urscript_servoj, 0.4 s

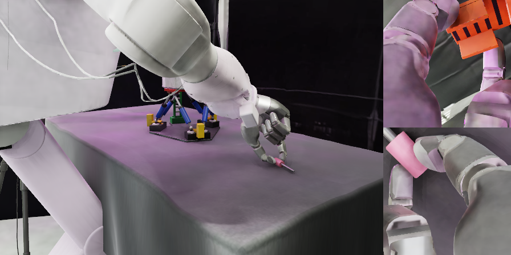R joints 18 -61 49 101 -138 30 -34, 403 -392 10, 0 -47 -88, -96 23 -13, 12, tips -45 -88 191, -45 -106 192, -27 -78 95, -8 -80 90, 11 -87 79. L joints 64 -43 33 79 -64 27 16, 498 53 307, -35 -88 -32, 94 -34 -8, 30, tips -51 76 193, -51 118 195, -30 81 94, -8 84 90, 10 90 79. Camera -225 -891 267, 58 78 -22, 80 -60 0
servoj([0.3195, -1.0596, 0.8623, 1.7604, -2.4067, 0.5221, -0.5965]) # right
rq_move(224) # right
set_thumb([-0.045, -0.088, 0.191]) # right
set_index([-0.045, -0.106, 0.192]) # right
set_middle([-0.027, -0.078, 0.095]) # right
set_ring([-0.008, -0.080, 0.090]) # right
set_little([0.011, -0.087, 0.079]) # right
servoj([1.1255, -0.7431, 0.5846, 1.3717, -1.1191, 0.4712, 0.2819]) # left
rq_move(174) # left
set_thumb([-0.051, 0.076, 0.193]) # left
set_index([-0.051, 0.118, 0.195]) # left
set_middle([-0.030, 0.081, 0.094]) # left
set_ring([-0.008, 0.084, 0.090]) # left
set_little([0.010, 0.090, 0.079]) # left

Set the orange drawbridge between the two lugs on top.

rq_move(255) # right
set_thumb([-0.046, -0.087, 0.192]) # right
servoj([0.8596, -0.8203, 0.7159, 1.2251, -0.9116, 0.6787, 0.2492]) # left
rq_move(255) # left
set_thumb([-0.051, 0.076, 0.194]) # left
